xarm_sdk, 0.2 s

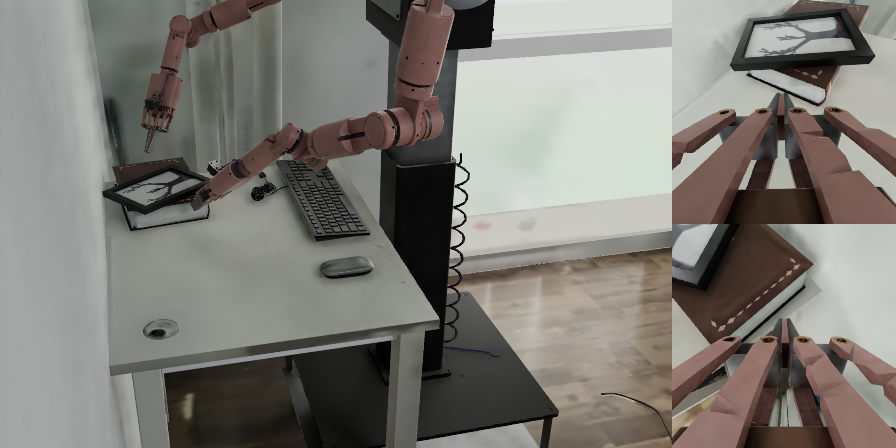R 585 -393 71, 34 46 -82, 79 -61 -1, 0. L 501 -23 71, 52 -56 -64, -78 -63 -8, 0. Base. Head 0 52. Camera 612 1663 867, -22 -86 -45, -97 24 0
right.set_servo_cartesian([585.5, -393.2, 70.7, -179.5, -34.9, 52.3])
right.set_gripper_position(0)
left.set_servo_cartesian([500.8, -23.2, 70.8, -173.0, -49.7, -56.4])
left.set_gripper_position(0)
base.move(0.0, 0.0, 0.0)
head.move(0.0, 51.6)

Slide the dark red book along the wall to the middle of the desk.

right.set_servo_cartesian([585.5, -393.2, 70.7, -179.6, -35.0, 52.3])
left.set_servo_cartesian([492.5, -29.1, 70.7, -177.0, -51.1, -52.8])
